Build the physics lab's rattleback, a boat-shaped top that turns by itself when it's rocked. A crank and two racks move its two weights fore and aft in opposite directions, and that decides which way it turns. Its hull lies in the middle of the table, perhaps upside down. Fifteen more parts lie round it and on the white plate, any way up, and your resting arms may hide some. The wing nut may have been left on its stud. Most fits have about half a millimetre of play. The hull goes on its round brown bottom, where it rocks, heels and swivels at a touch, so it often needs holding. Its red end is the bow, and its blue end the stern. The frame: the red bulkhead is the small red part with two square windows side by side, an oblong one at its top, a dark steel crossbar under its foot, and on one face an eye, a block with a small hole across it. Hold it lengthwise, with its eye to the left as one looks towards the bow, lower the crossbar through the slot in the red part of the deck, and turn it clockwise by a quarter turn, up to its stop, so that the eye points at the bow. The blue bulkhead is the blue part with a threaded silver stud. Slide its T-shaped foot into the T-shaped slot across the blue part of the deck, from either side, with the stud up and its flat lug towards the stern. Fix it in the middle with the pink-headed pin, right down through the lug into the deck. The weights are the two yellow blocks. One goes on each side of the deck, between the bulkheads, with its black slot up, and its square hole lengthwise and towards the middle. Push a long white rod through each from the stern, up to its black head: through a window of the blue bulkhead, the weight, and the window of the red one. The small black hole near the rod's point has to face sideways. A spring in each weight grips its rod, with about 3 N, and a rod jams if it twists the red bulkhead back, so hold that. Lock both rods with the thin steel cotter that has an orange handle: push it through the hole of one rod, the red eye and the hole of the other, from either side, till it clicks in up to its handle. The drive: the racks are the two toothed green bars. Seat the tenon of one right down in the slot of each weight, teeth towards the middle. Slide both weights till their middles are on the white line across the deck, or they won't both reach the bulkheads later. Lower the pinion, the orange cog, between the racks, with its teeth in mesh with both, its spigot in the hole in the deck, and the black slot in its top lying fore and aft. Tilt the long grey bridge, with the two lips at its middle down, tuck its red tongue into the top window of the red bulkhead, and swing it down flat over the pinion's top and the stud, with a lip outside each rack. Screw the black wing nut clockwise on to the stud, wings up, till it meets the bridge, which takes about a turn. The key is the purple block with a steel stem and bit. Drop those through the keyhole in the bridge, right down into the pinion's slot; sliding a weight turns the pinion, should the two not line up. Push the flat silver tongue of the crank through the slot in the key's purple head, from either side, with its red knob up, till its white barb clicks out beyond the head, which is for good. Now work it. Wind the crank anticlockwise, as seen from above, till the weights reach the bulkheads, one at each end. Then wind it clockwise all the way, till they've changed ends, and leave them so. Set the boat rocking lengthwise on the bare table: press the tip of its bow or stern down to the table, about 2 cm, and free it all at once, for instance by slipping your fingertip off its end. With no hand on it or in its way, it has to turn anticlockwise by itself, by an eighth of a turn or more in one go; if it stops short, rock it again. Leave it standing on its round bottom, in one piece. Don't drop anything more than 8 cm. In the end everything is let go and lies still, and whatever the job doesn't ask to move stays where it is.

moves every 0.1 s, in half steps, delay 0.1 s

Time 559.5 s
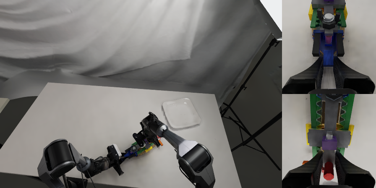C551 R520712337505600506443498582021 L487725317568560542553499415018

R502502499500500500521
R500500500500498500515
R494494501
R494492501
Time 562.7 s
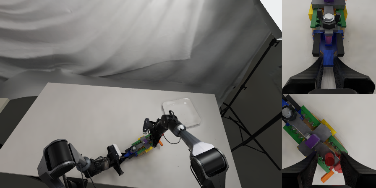C551 R522710339471595507523500597040 L487725317568560542553499415018

hold
R500500500500500500466
R500500500500500500466
R500500500500500500479
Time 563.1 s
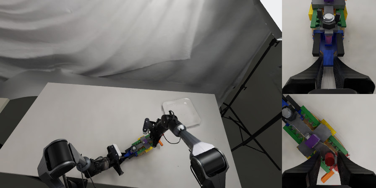C551 R522710339471595507523500597021 L487724317568560542553499415018

R500500500500500500494
R500500500500500500494
R500500500500500500494
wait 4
R490498507499502503490
R479496512497504504490
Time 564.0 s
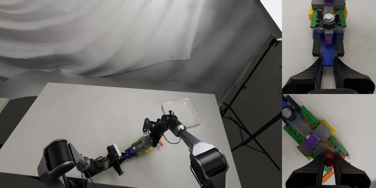C551 R522710339471595507523500597014 L487724317568560542553499415018

R471496519
R467498523
R462500519
R458500514
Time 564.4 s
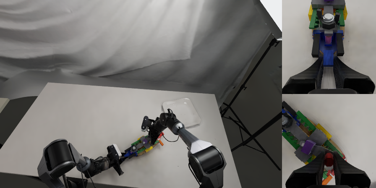C551 R519709342470595507527502596014 L487724317568560542553499415018

R453500509
R450500507
R445500502
R441500498504496503490
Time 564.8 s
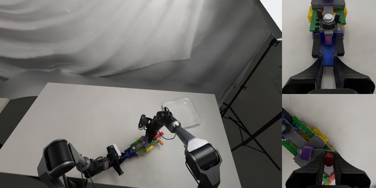C551 R516709344471595507528502596014 L487724317568560542554498416018

R441502489
R445502483
R448504476
R452504470
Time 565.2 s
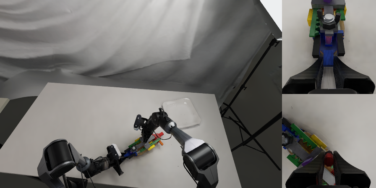C551 R510709344470595509528500596014 L487724317568560542553500415018

R452504461498494501490
R458506456497494499490
R465506452497494499490
R474506451497494499490
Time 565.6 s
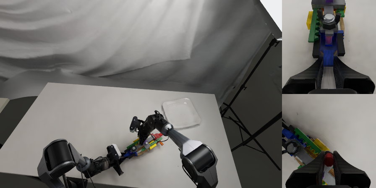C551 R505709341470595510528499596014 L487724317568560542553500415018

R478508446496494500490
R481508443493494499490
R483508444490494498490
R490508456490496498490
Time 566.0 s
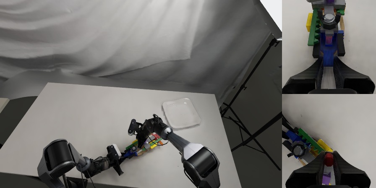C551 R503708337469594513527496596014 L487724317568560542553500415018

R495508458490496498490
R498508459492496497490
R501508457492496497490
R502508454492496497490
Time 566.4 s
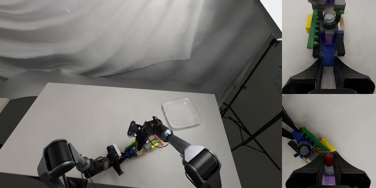C551 R502708335468594513528497596014 L487724317568560542553500415018

R502508459491496495490
R501510462489494496490
R498508465489494496490
R498508465489494496490
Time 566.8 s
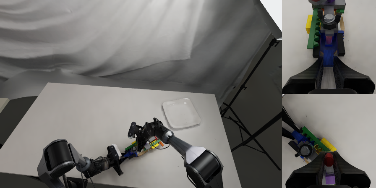C551 R503708334468594514529496596014 L487724317568560542552500414018

R498510465488494495490
R498510465488494495490
R499508467489494496490
R499508467489494496490
R498510461489494496490
R499510462491494495490
R498510465494496496490
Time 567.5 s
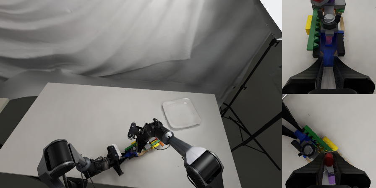C551 R503708332468594512528497596014 L487724316569560541552500415018

R497512462494496496490
R496512464492496497490 L500500504
R495512467491496495490 L498500505
R495510467491496495490 L498500505
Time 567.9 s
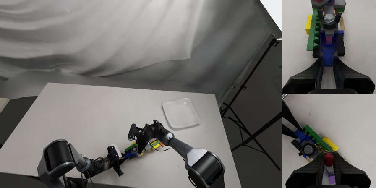C551 R503708331468594514528496596014 L487724316569560541551500414018

R496510469491496495490 L498500505
R496510469489494496490 L498500505
R494510470490494498490 L498500505
R496510469490494498490 L498500505
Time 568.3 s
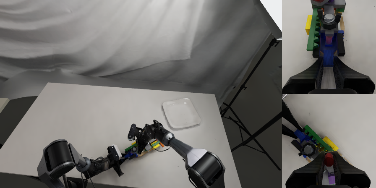C551 R503708331468594514528495596014 L487725316569560541551500414018

R496510469489496496490 L498500505
R497510484489496496490 L498500505
R496510497489496496490 L498500505
R495510509490496498490 L498500505
R492510520492496497490 L498500505
R494508529493498499490 L498500505
R495506540 L497500508
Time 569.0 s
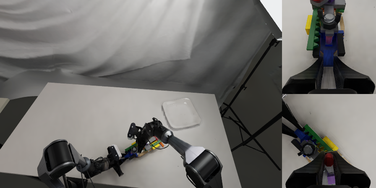C551 R503709332470595509526499597014 L487725316569560541551499414018

R501506548 L497500508
R506504557 L497500508
R514504560506502504490 L497500508
R521504561508504503490 L497500508
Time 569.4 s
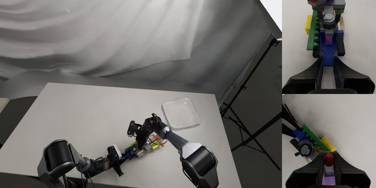C551 R503709334470595504524504597014 L487725316569560541552499414018

R529504559508502503490 L497500508
R535504558507502501490 L497500508
R543504557509504500490 L498500505
R551504555511504499490 L497500504
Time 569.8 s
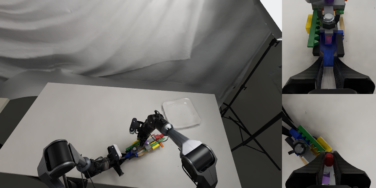C551 R505709338468595503524506597014 L488724316569560541552499414018

R558504550510504497490 L496502502
R564504544510504497490 L494504501
R569504535510504497490 L492506497
R575504530511506495490 L491508495497496504490
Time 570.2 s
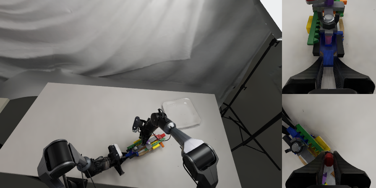C551 R508709340466594503524506597014 L489723317570558542551501414018

R578504522510506493490 L488510495493496504490
R581506516509506491490 L487514495493494504490
R581508507509504491490 L482514495491494504490
R580510501506504490490 L480516496491492504490
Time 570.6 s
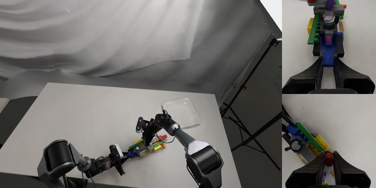C551 R511708339464593505525505597014 L491722317572556541548503412018

R574512492505502488490 L477518498489490505490
R570514484503502487490 L476518501489488505490
R562514476501502488490 L472520502487486504490
R557516470499502489490 L470520503485484505490
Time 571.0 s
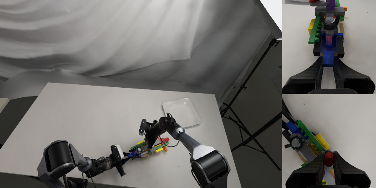C551 R515707336463593508526501597014 L492721316574555540545505411018

R548516465498500487490 L468522507485482505490
R540518458497500488490 L467522510484480503490
R530518456494498487490 L465522510482478504490
R523518451492498488490 L464522513482478504490
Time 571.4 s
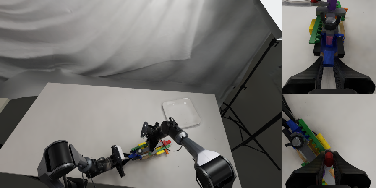C551 R516707333463592512527498596014 L493721315575554538542506409018

R514520451491498487490 L462522514482476504490
R508520452489498487490 L462522514482476504490
R501518457490498489490 L462524514482476504490
R499520462490498489490 L462522514482476504490
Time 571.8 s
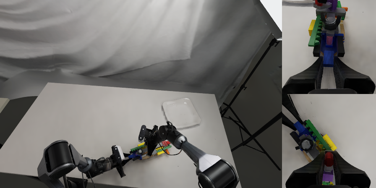C551 R514707328464592513527497596014 L493721314575554538542506409018

R491520469492496488490 L463522516485478505490
R482520473491496491490 L461522517485478505490
R473520477489496492490 L463522516487478506490
R469518482490496494490 L464520518487478506490
